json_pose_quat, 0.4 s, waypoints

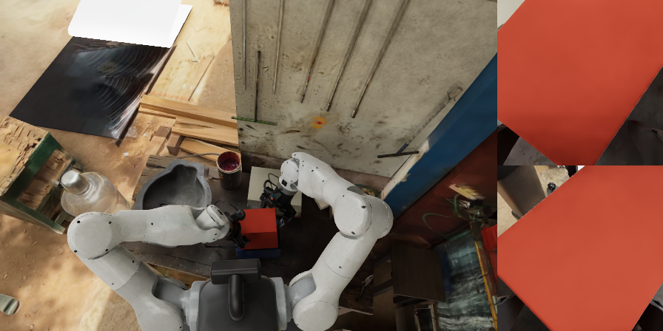R 321 -126 249, -35 34 -87, 77 64 -6, 80. L 271 -4 243, 20 -38 -90, -83 -56 5, 80. Camera -99 -34 1329, 52 -1 -86, -4 -100 -1
{"right": {"position": [0.321, -0.126, 0.249], "rotation": [0.238, -0.416, -0.874, -0.080], "gripper": 0.080}, "left": {"position": [0.271, -0.004, 0.243], "rotation": [0.124, 0.865, -0.452, 0.181], "gripper": 0.080}}

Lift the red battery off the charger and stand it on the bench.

{"right": {"position": [0.319, -0.126, 0.245], "rotation": [0.240, -0.416, -0.874, -0.077], "gripper": 0.062}, "left": {"position": [0.272, -0.006, 0.239], "rotation": [0.126, 0.863, -0.452, 0.185], "gripper": 0.063}}
